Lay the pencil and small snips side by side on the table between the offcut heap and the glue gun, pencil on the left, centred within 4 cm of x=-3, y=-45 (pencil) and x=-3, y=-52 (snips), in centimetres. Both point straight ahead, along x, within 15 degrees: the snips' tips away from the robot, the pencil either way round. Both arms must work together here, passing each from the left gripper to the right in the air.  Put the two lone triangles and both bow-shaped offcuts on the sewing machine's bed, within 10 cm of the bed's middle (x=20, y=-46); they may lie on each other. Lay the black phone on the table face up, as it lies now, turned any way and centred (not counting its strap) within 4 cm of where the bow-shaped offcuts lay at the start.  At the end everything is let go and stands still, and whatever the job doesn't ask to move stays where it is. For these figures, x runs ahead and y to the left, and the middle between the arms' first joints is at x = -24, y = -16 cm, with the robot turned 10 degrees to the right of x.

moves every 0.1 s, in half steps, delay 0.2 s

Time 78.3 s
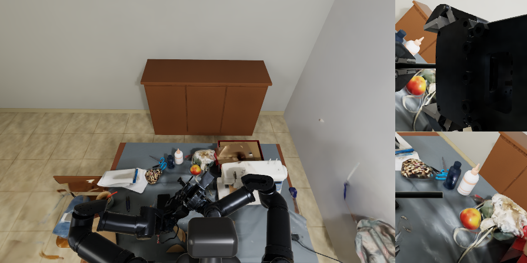C549 R488763379477570568572559463104e577714342 L482762370533518593572558463008e390712309

R500502500499500498460
R500500500499500498460
R500500500500500500460
R500498500500500500460
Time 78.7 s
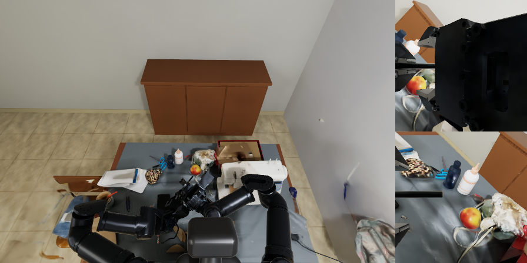C549 R488763379478570568572559463049e577714342 L482762370533518593572558463008e390712309

R500498500500500500460
R500500500500500500473
R500500500500500500489
R500502500500500500493
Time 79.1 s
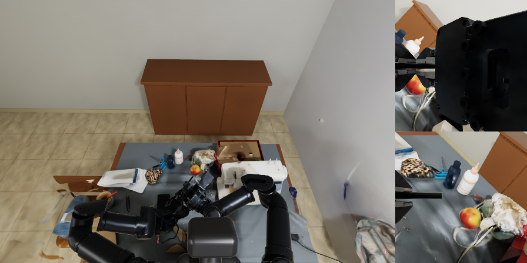C549 R488763379478570568572559463009e577714342 L482762370533518593572558463008e390712309

R500502500500500500493
R500502500500500500493
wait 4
L498500501501500502516
L500500500501500502516
L500500500500500500513
hold
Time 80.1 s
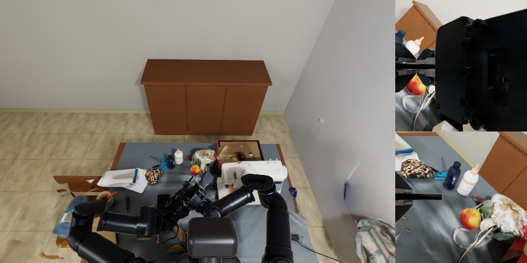C549 R488763379478570568572559463009e577714342 L482762370532517593572559464019e390712309

hold
hold
hold
L500494484500502500527
L496488474500502500527
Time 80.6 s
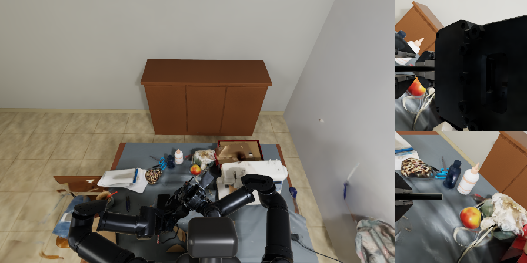C549 R488763379478570568572559463009e577714342 L482762370533518593572559464023e389712308

L494488471498500501519
L496492477500500500505
L497492481
L497496484
